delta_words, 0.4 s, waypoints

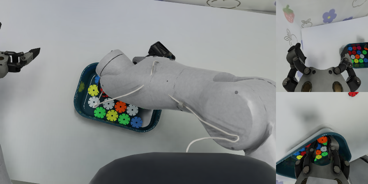R 26 980 200, 25 96 8, 68 -12 -72, 31. L -304 802 286, 25 57 78, 95 2 -32, 121. Camera 1020, 0 98 19, 100 0 0

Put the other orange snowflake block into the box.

R right 1 down 11 away 2 cw 1 close 11
